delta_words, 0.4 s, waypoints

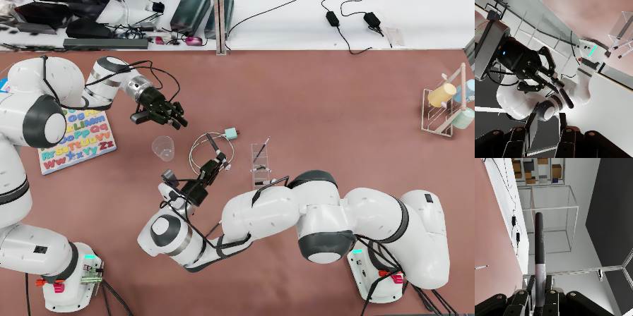R -39 943 445, 58 -8 81, -1 -100 -8, 16. L -176 930 563, 74 0 -68, 59 49 64, 32. Camera 1220, 1 90 43, 100 -1 0

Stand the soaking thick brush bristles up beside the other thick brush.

R right 10 up 30 near 40 tipnear 15 cw 2 tipright 13 close 16 L left 30 down 28 near 20 tipaway 5 cw 1 tipleft 3 close 1
